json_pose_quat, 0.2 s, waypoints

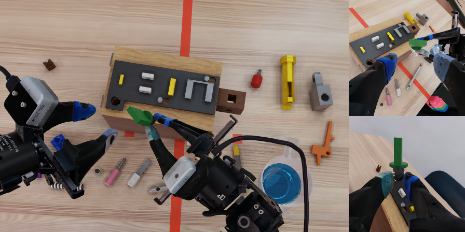R 263 40 232, 66 75 -2, 69 -60 41, 14. L 245 103 289, 50 -74 -46, -68 -66 32, 46. Camera 128 1 819, 24 1 -97, 6 -100 0
{"right": {"position": [0.263, 0.040, 0.232], "rotation": [0.147, -0.576, -0.424, -0.683], "gripper": 0.014}, "left": {"position": [0.245, 0.103, 0.289], "rotation": [0.325, 0.816, -0.254, 0.405], "gripper": 0.046}}

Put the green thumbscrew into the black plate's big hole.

{"right": {"position": [0.265, 0.049, 0.240], "rotation": [0.168, -0.581, -0.409, -0.683], "gripper": 0.000}, "left": {"position": [0.247, 0.102, 0.292], "rotation": [0.322, 0.814, -0.257, 0.410], "gripper": 0.047}}
